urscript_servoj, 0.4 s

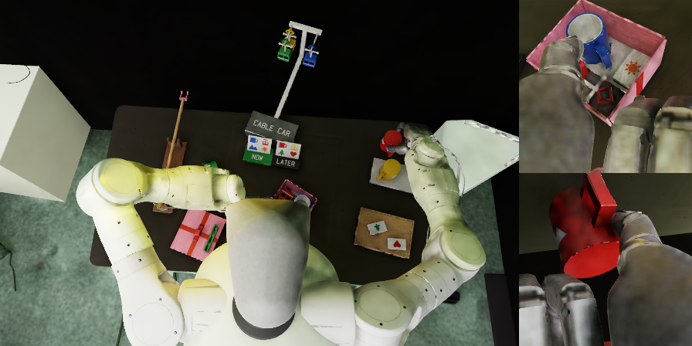R joints 61 -52 22 56 -93 9 -10, 581 -428 85, 20 29 -94, -82 57 0, 55, tips -37 -64 203, -35 -130 203, -16 -76 100, 4 -80 92, 22 -87 79. L joints 113 -29 -51 110 75 -23 -29, 300 -9 130, 6 -94 -34, -58 25 -77, 75, tips -45 64 199, -44 152 197, -12 79 98, 5 80 91, 25 86 80. Camera 5 4 1310, 34 2 -94, 4 -100 -1
servoj([1.0576, -0.9068, 0.3835, 0.9791, -1.6222, 0.1657, -0.1742]) # right
rq_move(107) # right
set_thumb([-0.037, -0.064, 0.203]) # right
set_index([-0.035, -0.130, 0.203]) # right
set_middle([-0.016, -0.076, 0.100]) # right
set_ring([0.004, -0.080, 0.092]) # right
set_little([0.022, -0.087, 0.079]) # right
servoj([1.9802, -0.5060, -0.8965, 1.9247, 1.3035, -0.4041, -0.5093]) # left
rq_move(55) # left
set_thumb([-0.045, 0.064, 0.199]) # left
set_index([-0.044, 0.152, 0.197]) # left
set_middle([-0.012, 0.079, 0.098]) # left
set_ring([0.005, 0.080, 0.091]) # left
set_little([0.025, 0.086, 0.080]) # left

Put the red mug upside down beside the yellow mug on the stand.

servoj([1.1639, -1.0756, 0.2804, 0.7968, -1.5841, 0.2149, 0.1519]) # right
rq_move(221) # right
set_index([-0.035, -0.129, 0.203]) # right
set_middle([-0.015, -0.076, 0.100]) # right
rq_move(50) # left
